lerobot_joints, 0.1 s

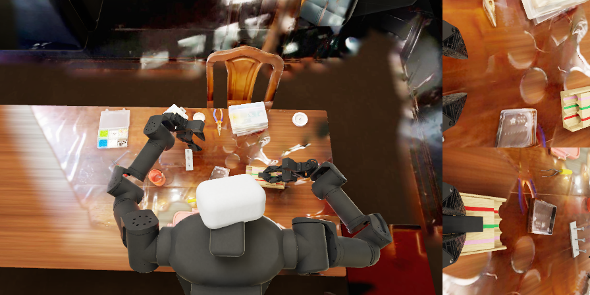R joints -1 -57 27 -102 -13 6 55, 334 -188 52, 7 71 -70, 100 -10 0, 22. L joints -41 32 -43 -78 -14 14 -82, 478 121 87, -12 -49 -87, -97 22 0, 44. Camera -5 8 1345, 35 1 -94, 2 -100 -1
{"right_j1.pos": -1.0, "right_j2.pos": -57.2, "right_j3.pos": 26.8, "right_j4.pos": -102.1, "right_j5.pos": -12.8, "right_j6.pos": 5.7, "right_j7.pos": 55.1, "right_grip.pos": 24, "left_j1.pos": -40.9, "left_j2.pos": 32.3, "left_j3.pos": -43.4, "left_j4.pos": -78.3, "left_j5.pos": -14.0, "left_j6.pos": 14.2, "left_j7.pos": -82.4, "left_grip.pos": 47}

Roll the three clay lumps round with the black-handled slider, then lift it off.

{"right_j1.pos": -1.9, "right_j2.pos": -55.9, "right_j3.pos": 28.1, "right_j4.pos": -103.3, "right_j5.pos": -11.3, "right_j6.pos": 9.1, "right_j7.pos": 54.2, "right_grip.pos": 0, "left_j1.pos": -40.9, "left_j2.pos": 32.3, "left_j3.pos": -43.4, "left_j4.pos": -78.3, "left_j5.pos": -14.0, "left_j6.pos": 14.2, "left_j7.pos": -82.4, "left_grip.pos": 48}
